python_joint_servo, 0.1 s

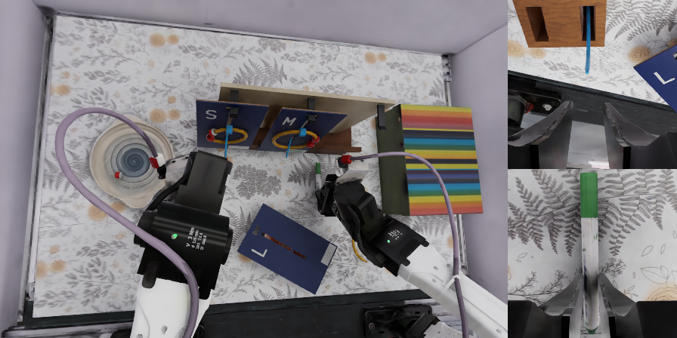R joints 37 105 60 -15 18 31, 343 -90 31, 59 4 -81, 3 -100 -3, 12. L joints -15 95 90 -85 0 -35, 250 217 178, 0 0 -100, 34 -94 0, 25. Camera 315 218 702, 12 -19 -97, -1 -98 19
right.servo_j([0.646, 1.828, 1.054, -0.263, 0.322, 0.545])
right.gripper.move(0.012)
left.servo_j([-0.266, 1.667, 1.569, -1.476, 0.001, -0.611])
left.gripper.move(0.025)

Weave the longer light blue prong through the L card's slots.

right.servo_j([0.641, 1.844, 1.033, -0.248, 0.346, 0.547])
right.gripper.move(0.000)
left.gripper.move(0.026)
